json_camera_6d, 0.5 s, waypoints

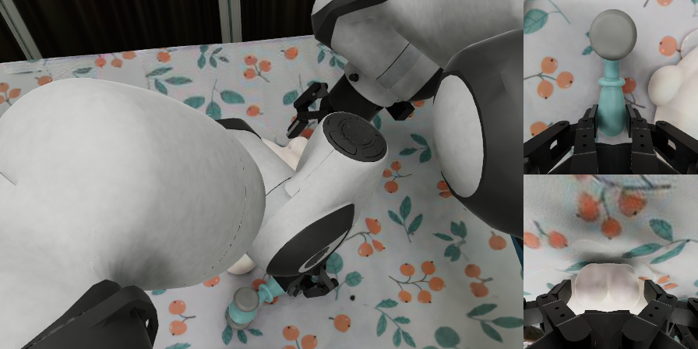R 72 -29 911, -51 63 59, 48 78 -41, 85. L 38 148 832, -17 57 81, -61 -70 36, 30. Camera 834, 0 -46 -89
{"right": {"position": [0.072, -0.029, 0.911], "rotation": [0.711, -0.071, 0.700, 0.480, 0.776, -0.409], "gripper": 0.085}, "left": {"position": [0.038, 0.148, 0.832], "rotation": [-0.771, 0.434, -0.466, -0.614, -0.700, 0.365], "gripper": 0.030}}

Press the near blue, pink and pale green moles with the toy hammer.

{"right": {"position": [0.070, -0.027, 0.912], "rotation": [0.710, -0.073, 0.700, 0.482, 0.776, -0.407], "gripper": 0.045}, "left": {"position": [0.039, 0.134, 0.807], "rotation": [-0.729, 0.485, -0.483, -0.668, -0.659, 0.345], "gripper": 0.000}}
